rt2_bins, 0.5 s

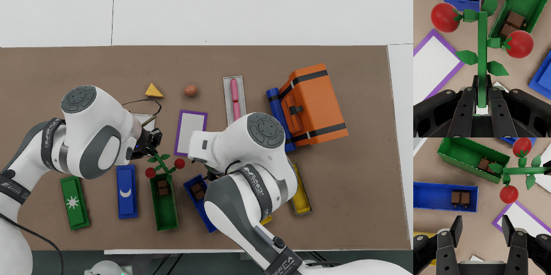R 440 14 184, -22 36 -91, 84 55 2, 58. L 498 172 135, -23 -17 -96, -59 81 0, 11. Camera 450 -11 870, 12 1 -99, -1 -100 -1

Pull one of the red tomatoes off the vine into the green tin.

0 133 153 126 129 129 131 86 128 128 128 128 128 129 255
